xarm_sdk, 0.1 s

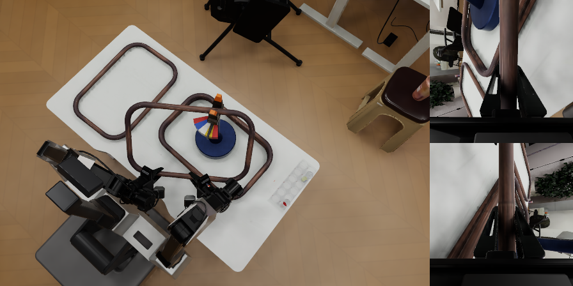R 288 -211 111, 10 93 -34, 44 27 86, 20. L 227 -102 105, 83 -10 -55, -55 -32 -77, 19. Camera 120 -469 1435, 24 19 -95, 62 -78 0
right.set_servo_cartesian([288.1, -211.5, 110.6, 111.8, -22.3, 165.2])
right.set_gripper_position(178)
left.set_servo_cartesian([226.8, -101.8, 105.3, -125.2, -18.7, -83.9])
left.set_gripper_position(169)

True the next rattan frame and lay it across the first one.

right.set_servo_cartesian([290.5, -209.5, 115.4, 110.3, -21.7, 165.7])
right.set_gripper_position(0)
left.set_servo_cartesian([228.0, -100.8, 107.3, -124.6, -18.9, -83.9])
left.set_gripper_position(0)
